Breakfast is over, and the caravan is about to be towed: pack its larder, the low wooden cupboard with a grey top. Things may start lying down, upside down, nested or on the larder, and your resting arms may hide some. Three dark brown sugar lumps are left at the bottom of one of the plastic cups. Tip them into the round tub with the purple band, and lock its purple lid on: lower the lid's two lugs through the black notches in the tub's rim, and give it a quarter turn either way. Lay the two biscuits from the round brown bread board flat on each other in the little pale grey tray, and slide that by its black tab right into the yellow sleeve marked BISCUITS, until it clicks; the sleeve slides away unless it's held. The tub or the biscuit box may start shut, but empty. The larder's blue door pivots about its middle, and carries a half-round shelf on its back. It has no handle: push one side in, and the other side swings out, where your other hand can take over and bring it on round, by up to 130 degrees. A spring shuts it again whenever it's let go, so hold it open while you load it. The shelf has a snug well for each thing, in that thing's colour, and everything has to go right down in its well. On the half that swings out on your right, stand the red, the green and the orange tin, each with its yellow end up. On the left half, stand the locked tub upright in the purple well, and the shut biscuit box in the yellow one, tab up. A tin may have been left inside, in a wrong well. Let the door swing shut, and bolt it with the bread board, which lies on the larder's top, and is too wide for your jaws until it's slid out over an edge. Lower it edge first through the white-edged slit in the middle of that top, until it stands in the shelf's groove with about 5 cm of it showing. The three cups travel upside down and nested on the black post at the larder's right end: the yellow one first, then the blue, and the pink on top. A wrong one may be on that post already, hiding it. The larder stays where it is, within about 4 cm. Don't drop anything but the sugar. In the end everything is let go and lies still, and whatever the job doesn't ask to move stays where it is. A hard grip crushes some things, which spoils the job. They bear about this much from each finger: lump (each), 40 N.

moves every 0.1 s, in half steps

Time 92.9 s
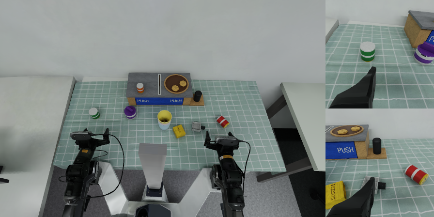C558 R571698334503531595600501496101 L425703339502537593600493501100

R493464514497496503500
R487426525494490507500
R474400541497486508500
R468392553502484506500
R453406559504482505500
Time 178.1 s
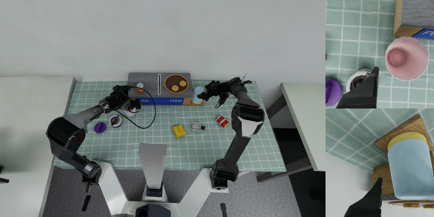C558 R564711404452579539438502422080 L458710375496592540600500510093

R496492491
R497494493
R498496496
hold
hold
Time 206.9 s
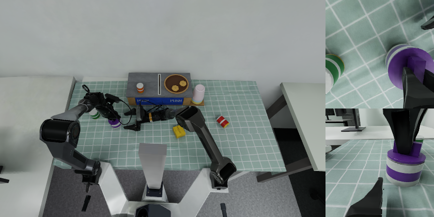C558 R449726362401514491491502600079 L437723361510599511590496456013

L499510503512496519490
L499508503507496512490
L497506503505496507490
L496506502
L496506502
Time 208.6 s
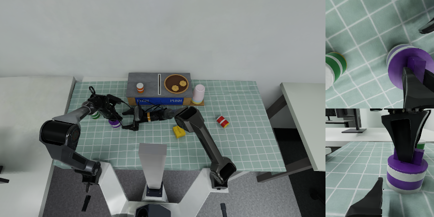C558 R446725361401512490490500599079 L437723361503599514590503457013

R462514503 L497506503
R465520504496504495500 L495504504
R466522506495504493500 L494504502
R467520505498504494500 L495506504
R472518505498504494500 L497506503
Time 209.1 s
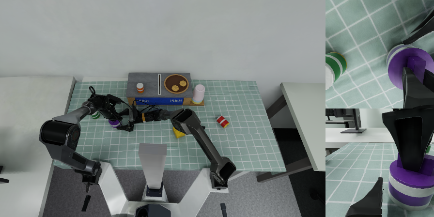C558 R439726361401513490490501599079 L437723361503599514590503457013

R476518506 L497504503
R481518506 L497504503
R487518506 L494506502
R488518507 L494506502
R488516507 L496504502
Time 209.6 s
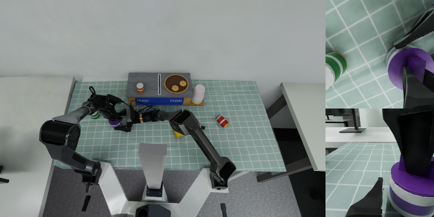C558 R436726361401513490490501599079 L437723361503599514590503458013

R490516507 L499504503
R494514507 L499506503
R496514506 L496504502
R497514508 L496504502
R497514508498502496460 L496504502
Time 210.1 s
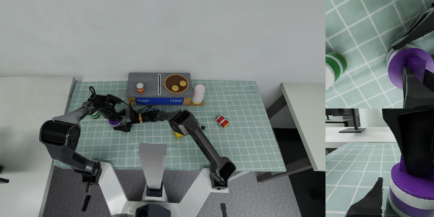C558 R435727361401513490490501600073 L437723361503599515590503458013

R497514508497502497460 L496506502
R499512503497502497460 L496506502
R500512500498500496460 L498506501
R500512500498500496460 L500506500
R500510500 L499504498498516501490
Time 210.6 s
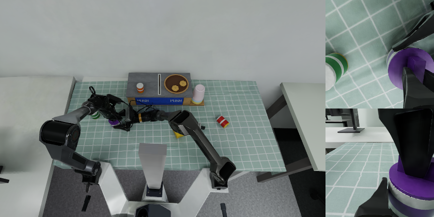C558 R435727362401513491491501600068 L437723362503599515590504457013

R500510500 L499504498498530501490
R500510500 L499504498498544501490
R500510500 L498504496498548501490
R502508499 L500504496496550502490
R502508499 L500504496496548502490
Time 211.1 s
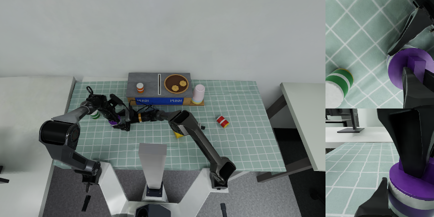C558 R434727362401513491491501600068 L437723362506599515575505434013

R502508499 L500504496496550502490
R502508499 L500504496496552502490
R502508499 L502504495496554502490
R502506499 L502504495496554502490
R502506499 L502504495496554502490
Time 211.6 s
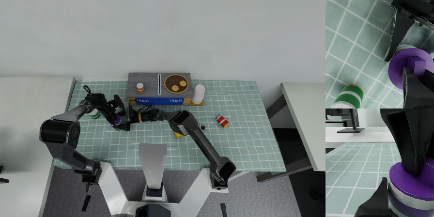C558 R434727362401513491491501600068 L436723362510599512551505414013

R502506499 L503504497496554502490
R502506499 L503504497496554502490
R502506499 L503504497496554502490
R502506499 L501504497496554502490
R502504499 L501504497496554502490
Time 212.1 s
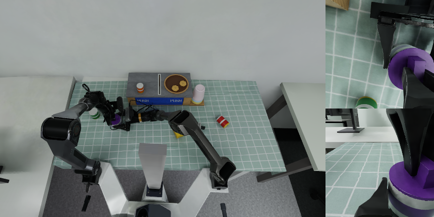C558 R434727362401513491491501600068 L436723362513599508520505402013

R502504499 L503504497498556501490
R502504499 L503504497498556501490
R502504499 L503504497498556501490
R502504499 L501502497498556501490
L501502497498556501490
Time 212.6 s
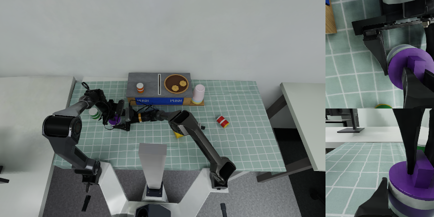C558 R434727362401513491491501600068 L436723362514599503488505401012

L501504497498556501490
L501502497498556501490
L501502497499556503490
L501502497498540501490
L501502497498526501490
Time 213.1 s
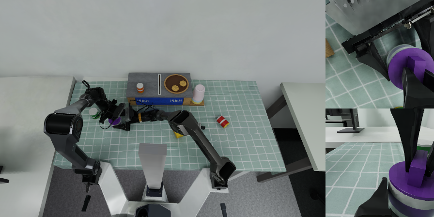C558 R434727362401513491491501600068 L436723362515599499460505408012

L501502497498516501490
L501502497498512501490
L501502497498510501490
L501502497498510501490
L501502497498508501490
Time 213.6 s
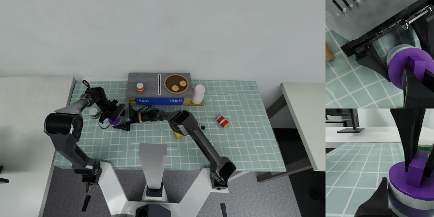C558 R434727362401513491491501600068 L436723362514599498456505410012

hold
hold
hold
hold
hold
hold
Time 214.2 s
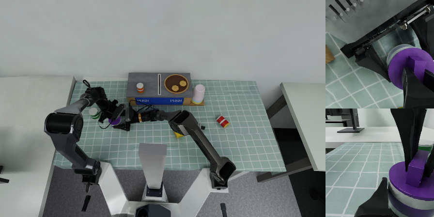C558 R434727362401513491491501600068 L436723362514599498455505411013

R500500500500500500515 L501502497500498500519
R500500500500500500515 L501502497500498500519
R498498501501500502513 L501500497499498498513
R495482504505500507500 L503494501
R495484504504500505500 L501494502
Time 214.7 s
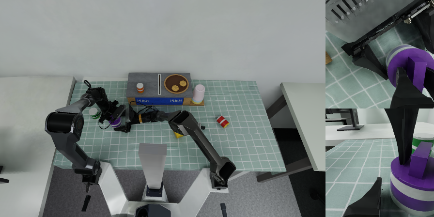C558 R435729361402516491491504600082 L435724362513599497453504412030

R495484504504500505500 L503494501
R495486504504500505500 L503494503
R520482507504500505500 L503474503
R545476509504500505500 L502456504
R566476513503502503500 L502440504505504502500
R579474523502504504500 L505434502507506506500
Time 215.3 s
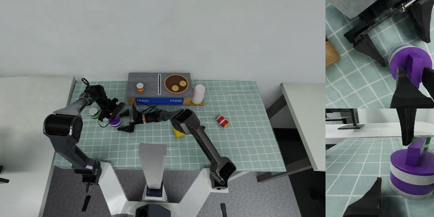C558 R442729362402516492492503600082 L436718363514599500453506412030

R582472530502510504500 L512434508513514510500
R585472531501512502500 L519434514519520514500
R565472524503510503500 L516448513516518513500
R563470525503514503500 L515458515516518513500
R568470527503518503500 L519462520514518513500
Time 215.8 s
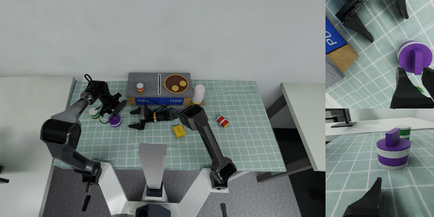C558 R457730367402520500501506600082 L440708367508599510442513420030

R572470530503520501500 L520462522514518513500
R577470532503522501500 L522462525516516513500
R581470531502524499500 L524462525516516513500
R581470531504524498500 L524464525515516511500
R580458529505526496500 L530460530518518512500
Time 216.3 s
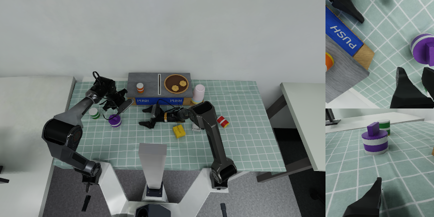C558 R472730371404524513516509598082 L445703371503598519432516429030

R579448527504526494500 L536456534521520513500
R560444522507522497500 L532464530518516512500
R554430518506520498493 L531466532516514513500
R555420516505522496493 L535466535516514513500
R545424513505518496500 L530470530515512511500
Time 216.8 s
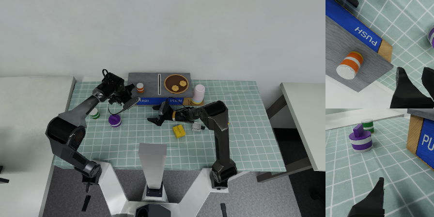C558 R486724373409532527532509594076 L454695378501595531422520441030

R540416513504518498491 L535468535518512512510
R539406509503520497491 L540464544522514515510
R535404507503518497500 L542464547522514515505
R540404513504520498491 L542468554522512517513
R545408518504522498491 L545472559523512518512
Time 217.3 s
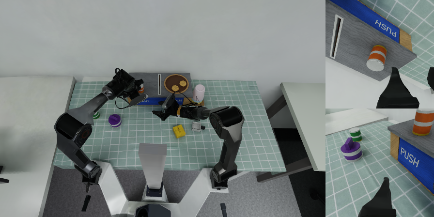C558 R495709376417537541547508588061 L463689388496589545414520453049

R543418519503522497500 L539476555520510517506
R549428529505522496494 L535488546519508520507
R556438539505524496494 L531498541516508522507
R552446541506522498500 L526504535513508520500
R552448550507522497500 L522518525511508526500
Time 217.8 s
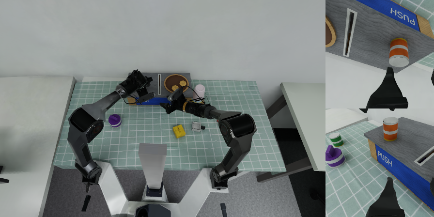C558 R506702383427543554562508578054 L471689396489583554408512462058

R555448557508522499500 L517532519511510530500
R541452545508514499500 L513524514508508525500
R544458547508514499500 L504512509506504513500
R548462551507516497500 L499500507504500505500
R548464551510516498500 L498496505
